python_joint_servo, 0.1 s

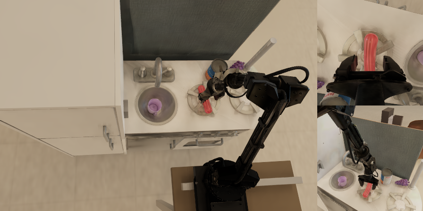R joints -7 32 31 2 28 -22, 282 -33 71, -2 0 -100, -22 97 0, 50. Camera 3 250 850, 31 -12 -94, -5 -99 11
arm.servo_j([-0.117, 0.567, 0.548, 0.042, 0.483, -0.380])
arm.gripper.move(0.050)

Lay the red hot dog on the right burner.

arm.servo_j([-0.112, 0.660, 0.520, 0.050, 0.400, -0.379])
arm.gripper.move(0.049)
